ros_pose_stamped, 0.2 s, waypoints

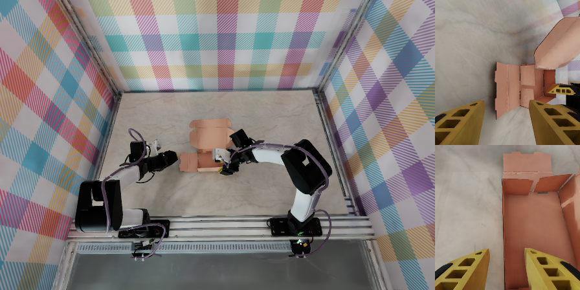R 260 -6 41, -1 67 -74, 100 1 0, 37. L 288 206 65, 48 -61 -63, 5 -70 71, 49. Camera -162 0 963, 50 0 -86, -1 -100 -1
right_pose: {position: {x: 0.2603, y: -0.0062, z: 0.0410}, orientation: {x: -0.655, y: -0.665, z: -0.252, w: 0.256}}
right_gripper: {position: 0.0371}
left_pose: {position: {x: 0.2879, y: 0.2064, z: 0.0654}, orientation: {x: 0.897, y: 0.115, z: 0.219, w: 0.367}}
left_gripper: {position: 0.0489}

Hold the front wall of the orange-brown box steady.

right_pose: {position: {x: 0.2581, y: -0.0058, z: 0.0404}, orientation: {x: -0.658, y: -0.662, z: -0.249, w: 0.259}}
right_gripper: {position: 0.0372}
left_pose: {position: {x: 0.2892, y: 0.2074, z: 0.0664}, orientation: {x: 0.898, y: 0.114, z: 0.221, w: 0.364}}
left_gripper: {position: 0.0497}
